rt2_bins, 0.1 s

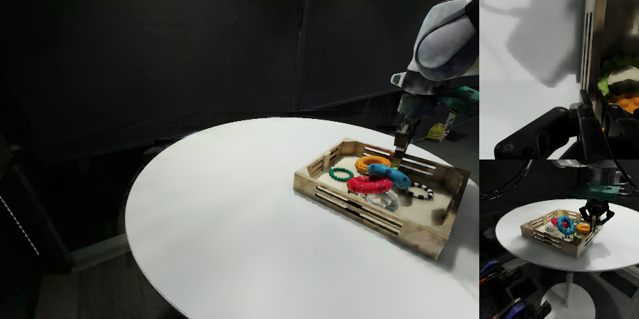R 562 -97 52, 1 0 -100, -24 97 -1, 10. Camera 287 553 369, 77 -41 -49, -49 -87 -4

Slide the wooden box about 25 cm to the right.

0 129 117 128 128 128 128 255
